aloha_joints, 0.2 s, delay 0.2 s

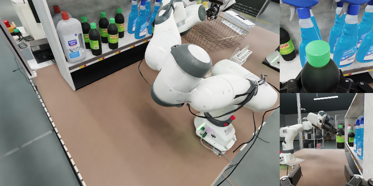R joints 5 35 12 -101 88 97 -136, 566 -99 283, -18 98 1, 98 18 -1, 88. L joints 82 76 -101 -143 128 125 -72, 608 395 323, 85 -14 -51, -16 -99 0, 65. Camera -58 1145 768, 47 -47 -75, -63 -77 9
[1.437, 1.322, -1.766, -2.492, 2.239, 2.179, -1.258, 0.74, 0.080, 0.615, 0.215, -1.759, 1.534, 1.693, -2.379, 1.00]

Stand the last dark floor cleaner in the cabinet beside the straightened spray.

[1.545, 1.339, -1.761, -2.496, 2.235, 2.207, -1.218, 0.28, 0.080, 0.615, 0.215, -1.759, 1.534, 1.693, -2.379, 1.00]
